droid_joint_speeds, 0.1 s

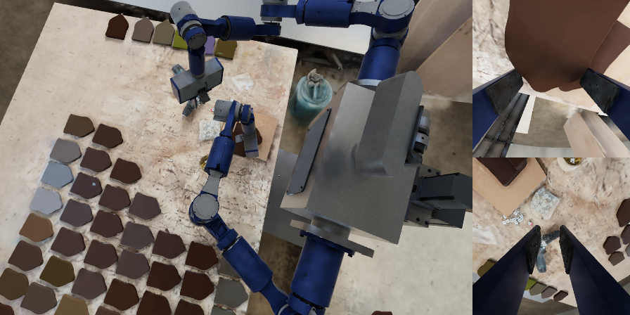R joints -22 88 46 -72 49 112 -96, 467 -105 211, 10 11 -99, 57 81 14, 24. L joints -1 116 17 -57 73 -76 72, 241 -66 74, -12 -2 -99, 46 -89 -4, 81. Camera 210 184 1001, 7 -19 -98, -93 -37 0

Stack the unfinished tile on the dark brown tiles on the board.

[0.00, 0.00, 0.00, 0.00, 0.00, 0.00, 0.00, 0.72, 0.06, 0.35, 0.10, 0.52, -0.09, 0.02, 0.30, 0.53]
